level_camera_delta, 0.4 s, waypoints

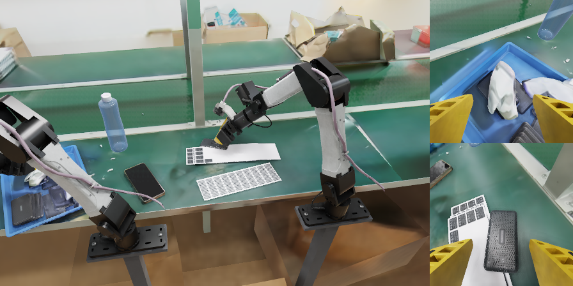R 19 702 887, -74 67 7, 24 17 95, 73. L -596 648 690, 24 64 73, 95 -2 -30, 77. Camera 754, 0 64 77, 100 0 0

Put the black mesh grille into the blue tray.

R505510492500504496501 L500500500500500500501
